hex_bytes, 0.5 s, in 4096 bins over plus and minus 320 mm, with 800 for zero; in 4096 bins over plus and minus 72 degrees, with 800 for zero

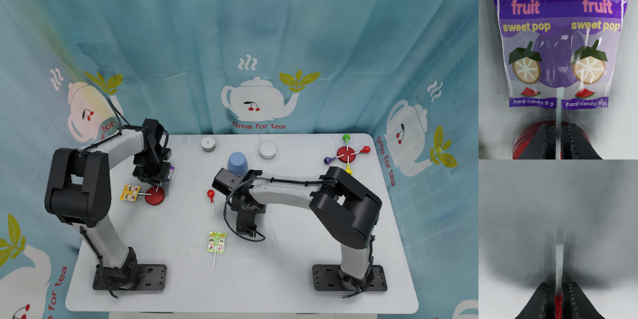R 27 858 327, 6 97 25, -99 3 12, 3. L -278 846 398, -2 100 -9, 98 0 -19, 3. Camera 874, -1 87 50, 100 1 0

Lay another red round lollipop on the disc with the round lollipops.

6735B87148D485DB59FFF800800800800800800FFF
